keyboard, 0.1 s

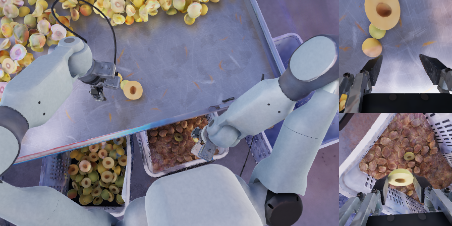R 114 1103 206, -17 98 12, -85 -21 47, 42. L -229 948 355, 7 100 6, -13 7 -99, 66. Camera 1438, 0 96 27, 100 0 0

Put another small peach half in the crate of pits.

R> d3 f4 s1 x2 L> d2 f1 w6
